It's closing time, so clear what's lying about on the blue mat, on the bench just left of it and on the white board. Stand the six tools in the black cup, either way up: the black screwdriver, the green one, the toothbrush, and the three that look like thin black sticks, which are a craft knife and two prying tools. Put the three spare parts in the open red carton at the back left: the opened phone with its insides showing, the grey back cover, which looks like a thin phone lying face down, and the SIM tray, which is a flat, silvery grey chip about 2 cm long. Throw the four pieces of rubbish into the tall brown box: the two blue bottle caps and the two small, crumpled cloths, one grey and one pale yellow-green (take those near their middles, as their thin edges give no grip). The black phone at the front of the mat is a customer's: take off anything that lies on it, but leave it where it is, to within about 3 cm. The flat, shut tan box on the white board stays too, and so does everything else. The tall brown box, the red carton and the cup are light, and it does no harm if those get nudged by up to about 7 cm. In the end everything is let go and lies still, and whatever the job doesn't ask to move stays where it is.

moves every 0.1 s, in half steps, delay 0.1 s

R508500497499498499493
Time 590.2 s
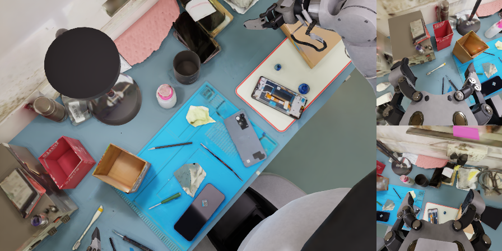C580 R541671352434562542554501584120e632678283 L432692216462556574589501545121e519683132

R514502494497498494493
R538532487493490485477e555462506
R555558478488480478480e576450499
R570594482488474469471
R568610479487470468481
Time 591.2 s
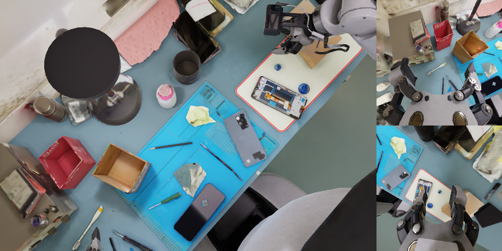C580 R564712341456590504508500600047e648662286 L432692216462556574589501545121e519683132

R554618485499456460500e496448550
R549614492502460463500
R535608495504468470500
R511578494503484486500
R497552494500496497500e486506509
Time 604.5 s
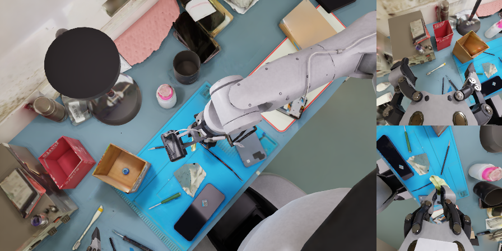C580 R503707273471595486458501591008e592649314 L432692216462556574589501545121e519683132

R396424432499472507493
R389428439500470503493
R378434451503466500493e361432462
R372440459506460494493e356416444
R365458481514458491493
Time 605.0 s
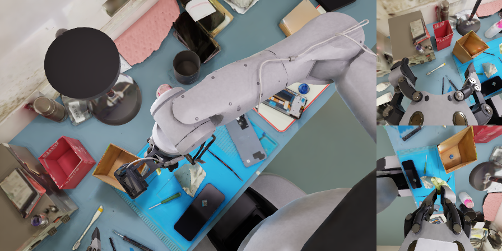C580 R473690259478595477429501571008e560639303 L432692216462556574589501545121e519683132

R363474486517458488493
R398514490513468490493
R429546493511480494493e428476405
R469578498507492496493e464500445
R492588503
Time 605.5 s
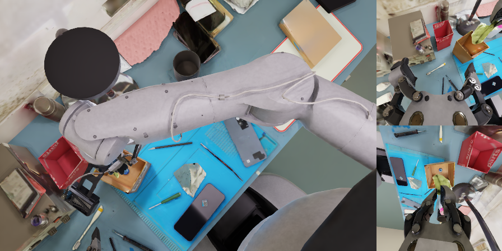C580 R454697257488598482416500554007e539632285 L432692216462556574589501545121e519683132

R503592503
R504588499
R503574497
R503566497
R501546499
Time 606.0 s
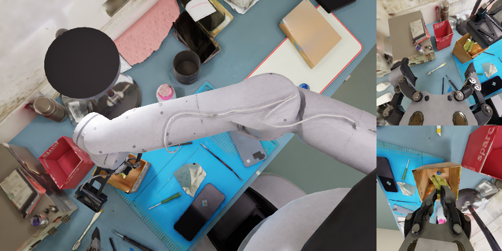C580 R454718258489598483416500554007e537639279 L432692216462556574589501545121e519683132

R501530499
R500512500500500500529
R501502499500500500529
R500500500500500500522
R500500503500500500505
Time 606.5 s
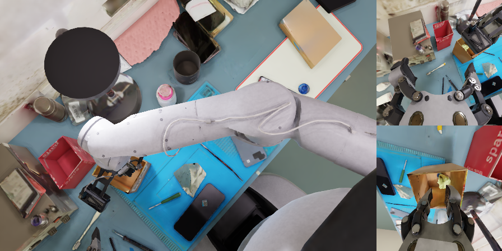C580 R454721257489598483416500554034e537641278 L432692216462556574589501545121e519683132

hold
hold
hold
hold
R500488503
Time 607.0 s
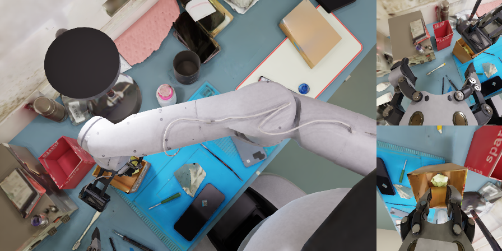C580 R454721257489598483416500554034e537640279 L432692216462556574589501545121e519683132

R499476501
R504454504501512499500
R509438506506524497500
R548440522517532488500
R588448533525538477500
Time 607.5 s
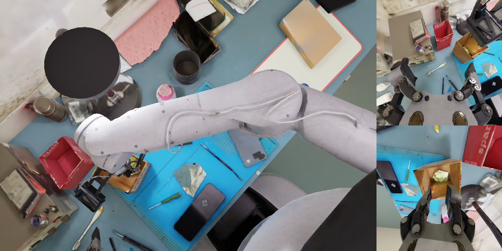C580 R459710259491599490426500568034e539636284 L432692216462556574589501545121e519683132

R612466539528536471500
R618478542526534470500e522440541
R622498541522540469500e519424535
R620504552524546470500
R608518544515552476500
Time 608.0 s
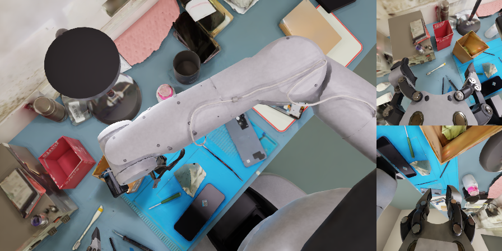C580 R489707268520598508458501591034e545626294 L432692216462556574589501545121e519683132

R595526534508556480500
R582536524503560486500e532496533
R570540517501560490500e536500535
R554542516503560494500
R547548509501562499500
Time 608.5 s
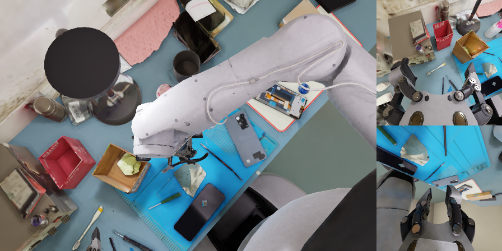C580 R509717274532595495517499598034e556626304 L432692216462556574589501545121e519683132

R540556502500562503500
R534558499499562504500e556540535
R527568495500560506500e553552526
R521576498503556506500
R517566491500534503500
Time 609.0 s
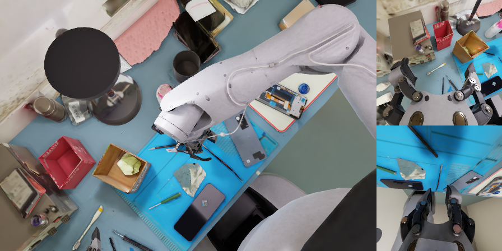C580 R514732274520597484562499578034e565635310 L432692216462556574589501545121e519683132

R511550491499516501500
R504524496500506500500
R506508500
hold
hold
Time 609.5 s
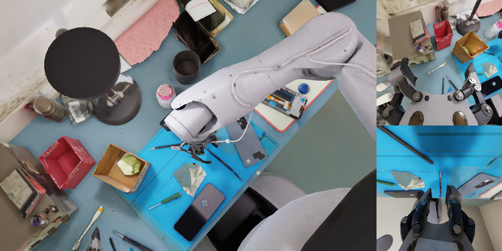C580 R516738273519597482568500574034e569642310 L432692216462556574589501545121e519683132

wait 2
R497508500
R499514501
R500528500
R501540499
R501540499e484506490
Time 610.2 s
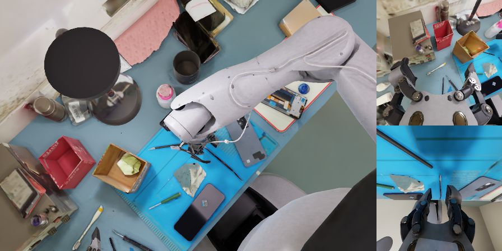C580 R515744273519597482568500573034e567643309 L432692216462556574589501545121e519683132

R503534497e481500490
R500520503
R499512501
R499506499500500500465
R501502499500500500465
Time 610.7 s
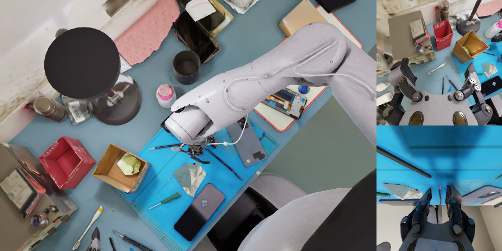C580 R515748274519597483568500574022e565644308 L432692216462556574589501545121e519683132

R501500499500500500478e492486500
Re492486500
hold
hold
hold
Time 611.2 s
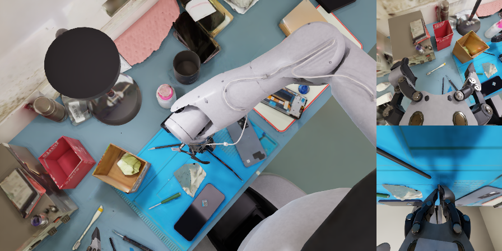C580 R516748274519597483568500574004e565643308 L432692216462556574589501545121e519683132

hold
R500490500
R499478501
R503456511
R507440521
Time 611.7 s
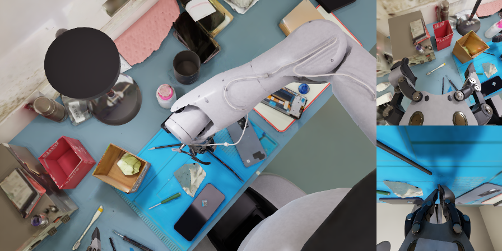C580 R516744273519597483567500574004e565640309 L432692216462556574589501545121e519683132

R508446532e514442520
R510460538e510444515
R508480530
R503494514
hold
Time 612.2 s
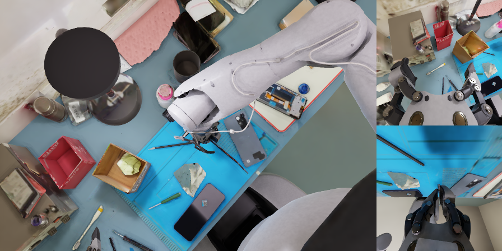C580 R518736279519597483568500574004e569630312 L432692216462556574589501545121e519683132

hold
R506490514500502500497
R509480528
R515458565504504504497
R521440593507504507497
R520428611510504510497e560424522
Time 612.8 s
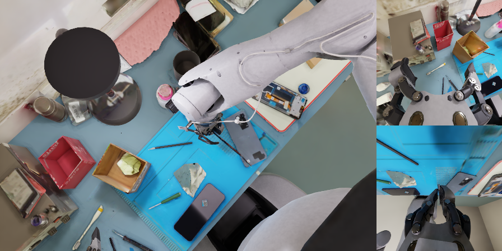C580 R521728290517597484568500573004e574624315 L432692216462556574589501545121e519683132

R514426617513504513497e561424515
R506420617519504518497
R499420616522504521497
R485418611526504528497
R475416609529504531497
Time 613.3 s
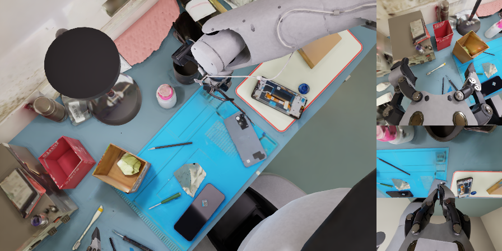C580 R520707321497600504570499571004e591609318 L432692216462556574589501545121e519683132

R462412600534504536497
R449412596539504540497
R437418576542504543497
R429426565545504546497
R423444539543502545497
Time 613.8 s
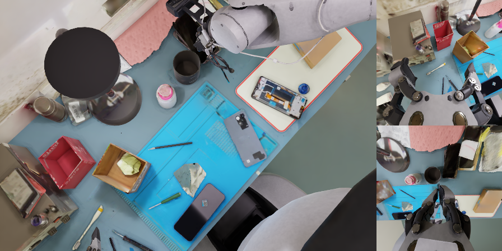C580 R504686343461582541572500569004e601609318 L432692216462556574589501545121e519683132

R423460528543502542497
R432500507536500535497
R446532492529500528497
R477570481513500513497
R501592479
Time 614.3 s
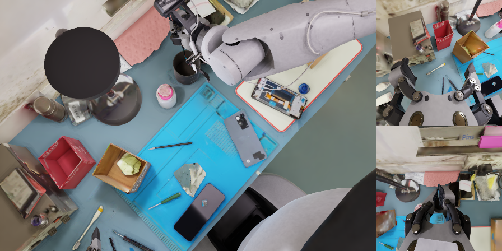C580 R491689345444557560573500568004e599622320 L432692216462556574589501545121e519683132

R510590487
R510582487
R507572487
R507564490
R504542493
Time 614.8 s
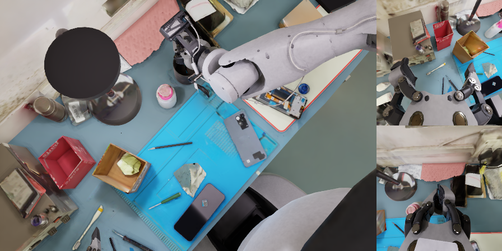C580 R493707343444557560573500568004e596631320 L432692216462556574589501545121e519683132

R501526496
R499510499500500500527
R500504500500500500527e489486500
R499500501500500500520e490484502
R497496503
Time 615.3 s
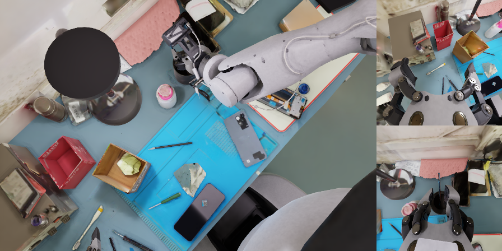C580 R493709342444558560573500568029e595632319 L432692216462556574589501545121e519683132

hold
hold
hold
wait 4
R504490493
R510480487
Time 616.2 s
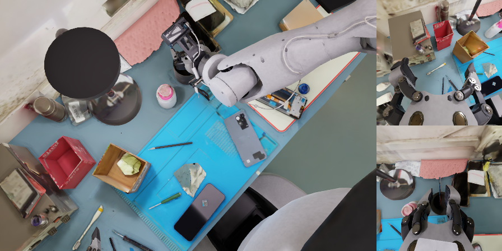C580 R494708341445558560573500568029e598628319 L432692216462556574589501545121e519683132

R529472478494482494500
R545464471490466490500
R580474480490456485500
R600488480490446482500
R624508490491446480509
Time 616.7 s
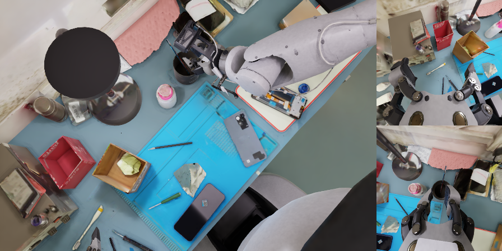C580 R507705332435569532544500590029e613619318 L432692216462556574589501545121e519683132

R630514492494448483509
R633526492497450480511
R631530491498450479507
R629532494501448479509e588548452
R623534494501448479506e573554454
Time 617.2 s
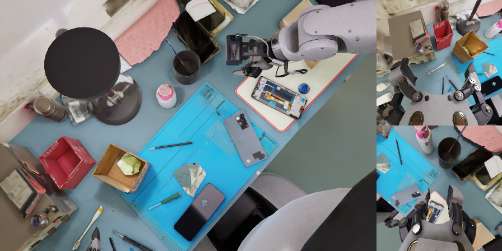C580 R540712326443582495490500600045e639619308 L432692216462556574589501545121e519683132

R620538494504450479508
R622542493507450479506
R619544490510448479508
R616546490512448479506
R612550486514448480505
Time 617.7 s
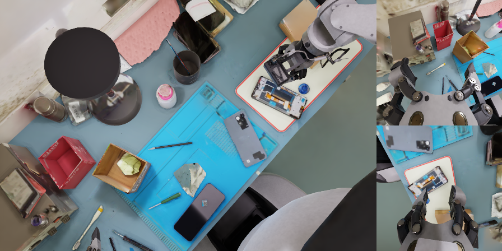C580 R574724324471594479440499580057e651628299 L432692216462556574589501545121e519683132

R610552484517448480500
R617568477518444479500
R634584471519436474500e515484484
R603570472511456480500
R556546477503480489500
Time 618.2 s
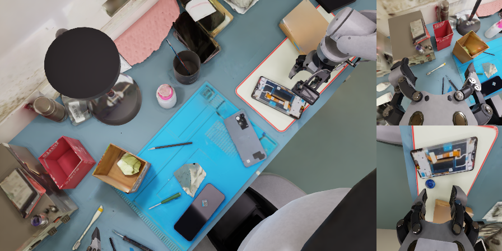C580 R593737321490598485416499554058e654628296 L432692216462556574589501545121e519683132

R517518488500494497500
R503504497
hold
hold
hold
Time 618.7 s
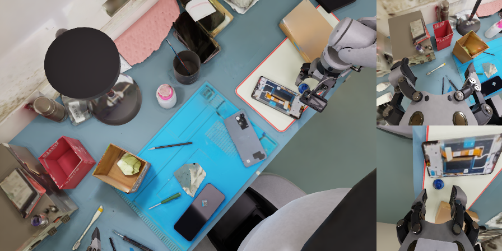C580 R595738320490598485415500553058e654628296 L432692216462556574589501545121e519683132

R500508500
R501516501
R504528499
R503538497
R504538496
R504534499
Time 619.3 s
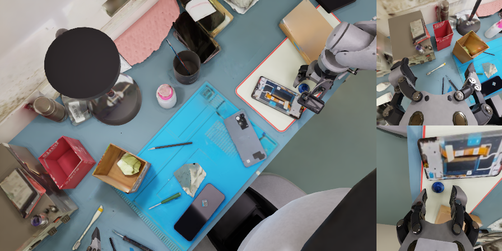C580 R595746321490598485415499553058e651629299 L432692216462556574589501545121e519683132

R501522499
R501514499
R501506499500500500460
R501500499499500499460
R499496501501500501460
